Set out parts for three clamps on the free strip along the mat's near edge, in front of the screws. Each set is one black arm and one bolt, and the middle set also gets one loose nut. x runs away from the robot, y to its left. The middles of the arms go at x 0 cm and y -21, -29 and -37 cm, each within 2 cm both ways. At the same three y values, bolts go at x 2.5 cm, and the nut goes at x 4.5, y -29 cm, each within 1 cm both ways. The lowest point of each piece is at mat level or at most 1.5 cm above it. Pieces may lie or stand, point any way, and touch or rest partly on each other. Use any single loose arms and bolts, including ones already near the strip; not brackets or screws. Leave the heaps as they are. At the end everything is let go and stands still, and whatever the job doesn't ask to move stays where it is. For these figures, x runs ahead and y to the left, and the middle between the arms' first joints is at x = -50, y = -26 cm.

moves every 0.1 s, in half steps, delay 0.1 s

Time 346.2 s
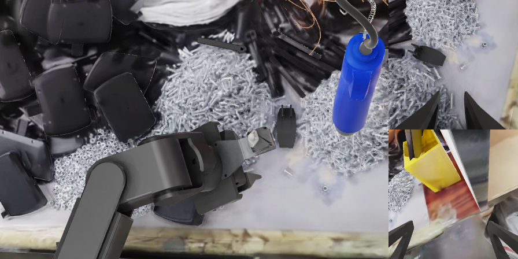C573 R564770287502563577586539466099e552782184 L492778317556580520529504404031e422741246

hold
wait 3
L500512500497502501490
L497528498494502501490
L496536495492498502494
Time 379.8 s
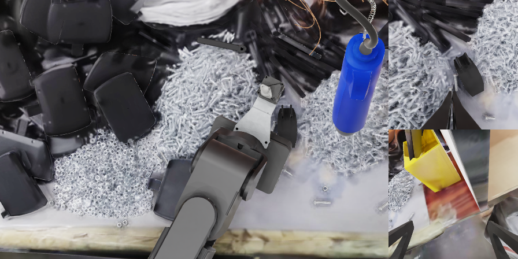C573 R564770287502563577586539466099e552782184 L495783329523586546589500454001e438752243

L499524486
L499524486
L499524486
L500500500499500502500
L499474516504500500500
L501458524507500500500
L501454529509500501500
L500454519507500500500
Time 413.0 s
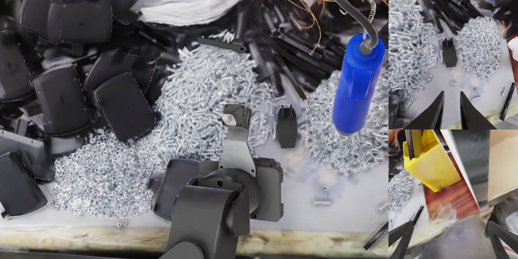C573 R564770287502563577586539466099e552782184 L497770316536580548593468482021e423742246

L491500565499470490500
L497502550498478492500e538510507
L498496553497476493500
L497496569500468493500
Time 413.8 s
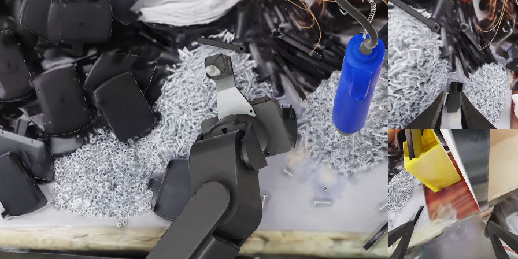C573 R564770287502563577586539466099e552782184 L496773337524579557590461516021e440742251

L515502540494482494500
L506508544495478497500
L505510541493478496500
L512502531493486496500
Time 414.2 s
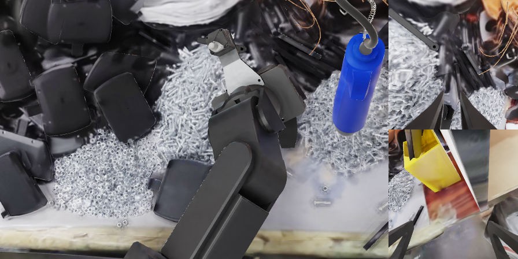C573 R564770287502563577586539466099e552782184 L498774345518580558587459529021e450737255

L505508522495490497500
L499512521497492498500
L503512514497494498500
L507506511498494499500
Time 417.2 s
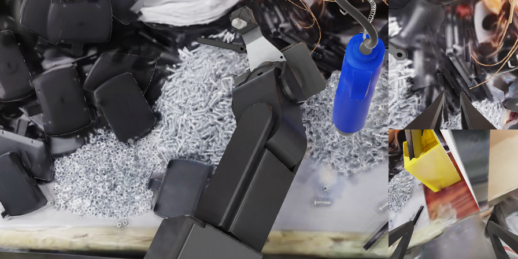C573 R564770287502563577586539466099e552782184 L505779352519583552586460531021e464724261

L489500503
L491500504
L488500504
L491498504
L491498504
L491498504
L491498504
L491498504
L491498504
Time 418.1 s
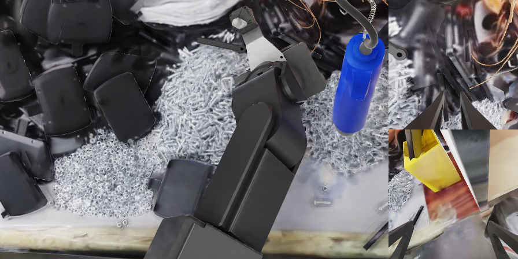C573 R564770287502563577586539466099e552782184 L505779352519583552586460531021e464724261

L491500504
L492502502
L493502500
L493502500
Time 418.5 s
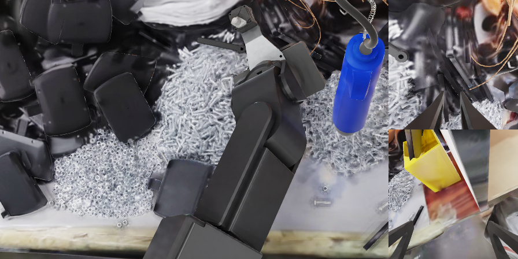C573 R564770287502563577586539466099e552782184 L505779353519583552587461531021e464724261

L494500501
L497502501
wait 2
L497506498
L494510494
L495518490497500501500
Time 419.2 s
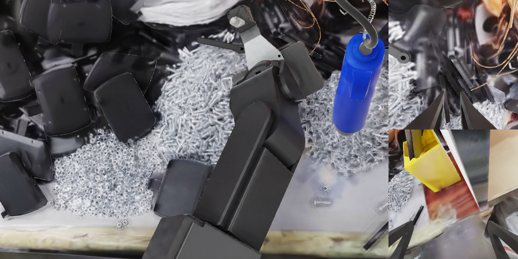C573 R564770287502563577586539466099e552782184 L504779353519583552587461531021e463724261

L496522488
L502528485496500500500
L502528485e499508497
L502518489
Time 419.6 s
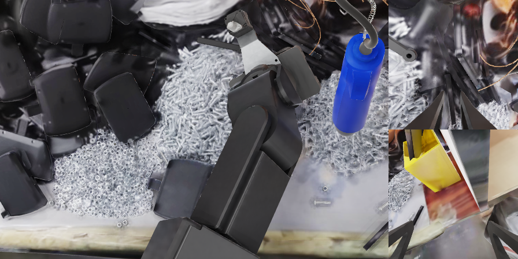C573 R564770287502563577586539466099e552782184 L504782352519584551586461532021e463725261

L496514495498500503500
L497516493
L501514491
L502518489496500500493
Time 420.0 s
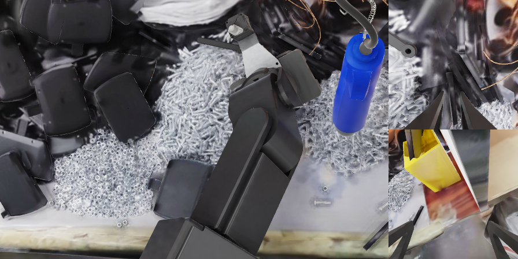C573 R564770287502563577586539466099e552782184 L504783351518584551587462532021e462725261

L508516491497502498493
L507516493498500499490
L504516493497500501494
L505516491496500500490
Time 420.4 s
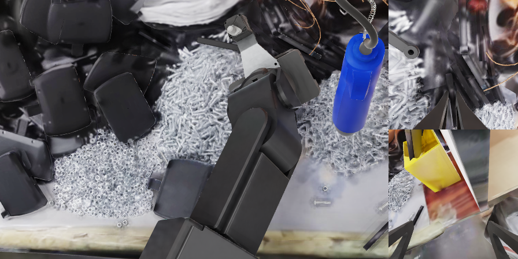C573 R564770287502563577586539466099e552782184 L503783351518584551587462532009e463725261

L506516490496500500493
L508516491497500498494
L508514491497500498494
L506516490
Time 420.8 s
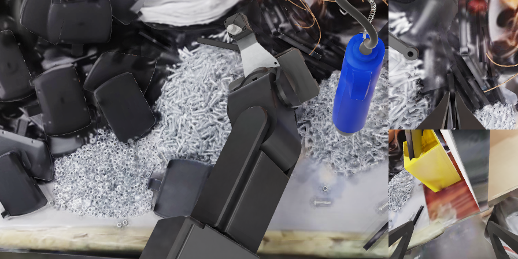C573 R564770287502563577586539466099e552782184 L503783352518584551587462532007e463724261

L507496500498500499494
L506480509503500499494
L506470513504500498494
L510458518506500499494
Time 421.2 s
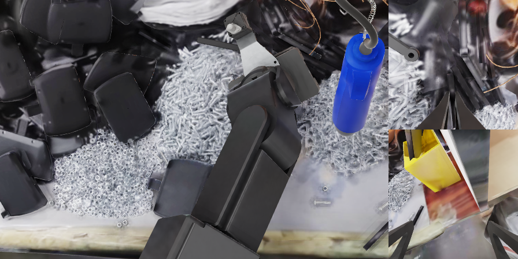C573 R564770287502563577586539466099e552782184 L503783352517584551587463532007e463723261

L509456520507500500494
L510466514
L507476500
L502474492
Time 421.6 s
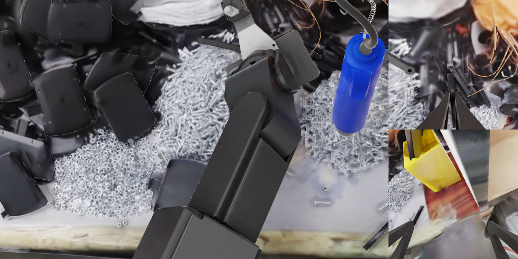C573 R564770287502563577586539466099e552782184 L502775355516583554587462532007e463720263

L508476498505504496494
L506490501507502497494
L503512495
L505514491
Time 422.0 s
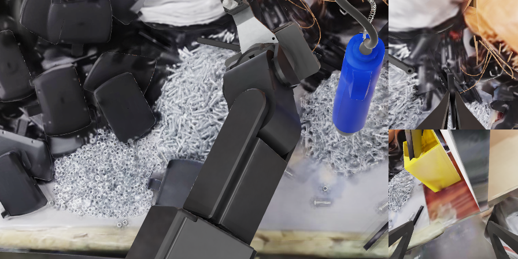C573 R564770287502563577586539466099e552782184 L503770356518581555587461530007e461720263

L506506494
L505506496e497498501
L505506496
hold
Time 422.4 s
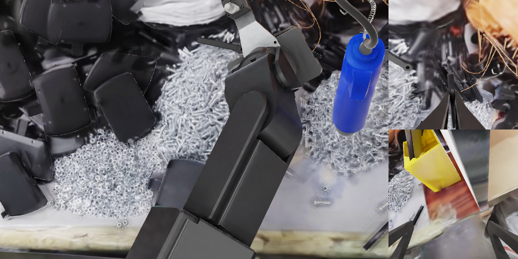C573 R564770287502563577586539466099e552782184 L504772355518582555586460531007e461720263

hold
hold
hold
hold
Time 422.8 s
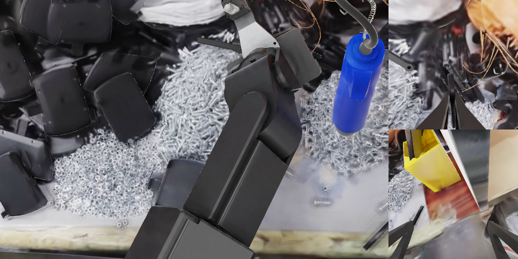C573 R564770287502563577586539466099e552782184 L503772355518582555587460531007e461720263

hold
hold
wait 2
L495500478501508503494
L490498459502514504494
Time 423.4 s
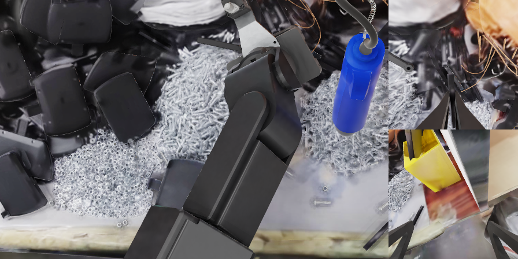C573 R564770287502563577586539466099e552782184 L503771355518581555587460530007e461720263

L489498458509526505494
L494492461510536506494
L497484463512538507494
L493484463512536507494
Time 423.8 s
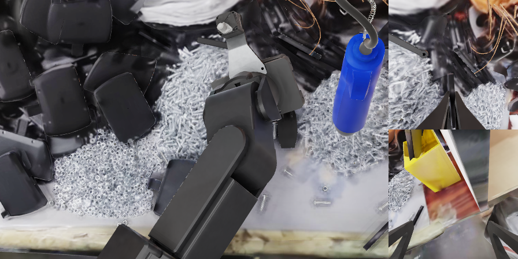C573 R564770287502563577586539466099e552782184 L499772347522582553592464517007e447729259

L491494457507536507494
L488498455507536507494
L486496454507536507494
L487498449506536509494
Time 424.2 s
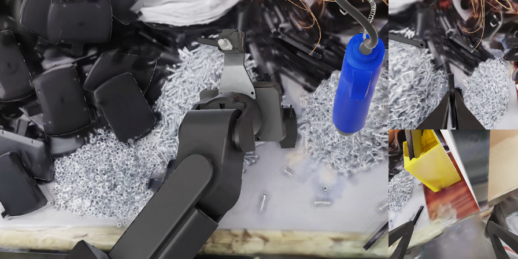C573 R564770287502563577586539466099e552782184 L496770338533580550594469487007e432732255

L489498446505534508494
L490498444504534509494
L494500442504536509494
L496500439504536509494
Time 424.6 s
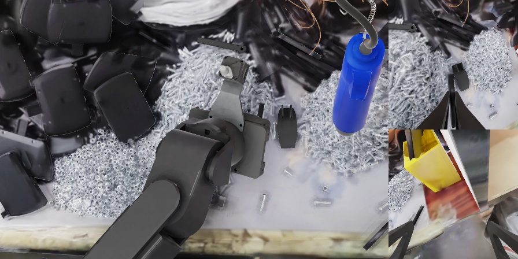C573 R564770287502563577586539466099e552782184 L494770328540581544590476462007e421732251

L497502432502534508494
L502504428501534510494e467508477
L513506426500534512494e478510482
L525504426499532509494
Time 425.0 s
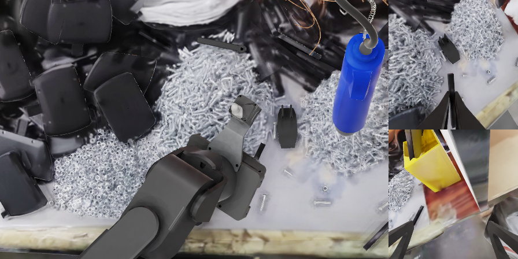C573 R564770287502563577586539466099e552782184 L492771317542583535581483443007e413732248

L518498452501522506494
L525504459502518508494
L538512450499522513494
L547510447498524511494
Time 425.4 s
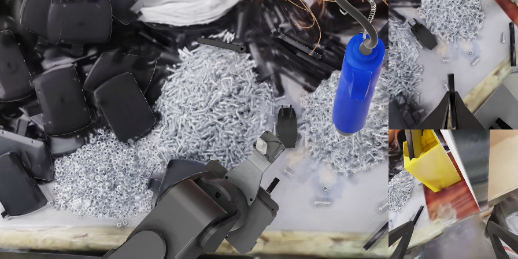C573 R564770287502563577586539466099e552782184 L496773304541587527570488430007e412732247

L565508467501520510494
L573512481501518510494
L576514488501516510494
L547508503501508510494
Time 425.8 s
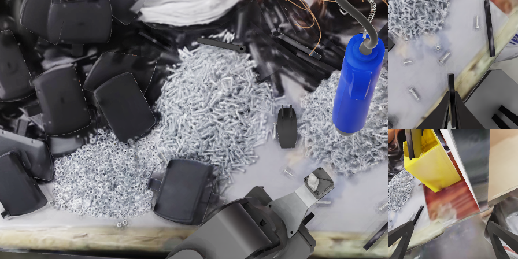C573 R564770287502563577586539466099e552782184 L506776296538590520561492421007e418733249

L527514514499504509494
L520516522500502507494
L521516520501502506494
L520512517501502506494
